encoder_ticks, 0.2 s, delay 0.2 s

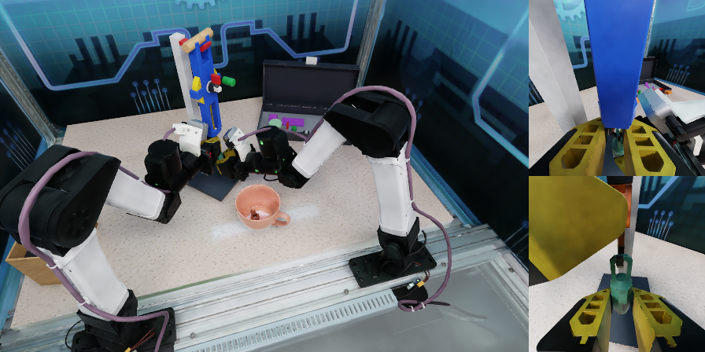R joints 38 114 47 51 -15 -4, 372 36 95, 57 77 -27, 80 -60 0, 23. L joints -31 97 32 62 9 0, 372 50 177, 76 -64 -6, -64 -76 0, 18. Camera -225 73 694, 64 -17 -75, -26 -96 0
2480,3350,2577,2633,1878,1999,23,1696,3156,2413,2755,2151,2044,18

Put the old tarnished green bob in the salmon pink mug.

2481,3349,2579,2651,1872,1999,0,1696,3156,2413,2755,2151,2045,0
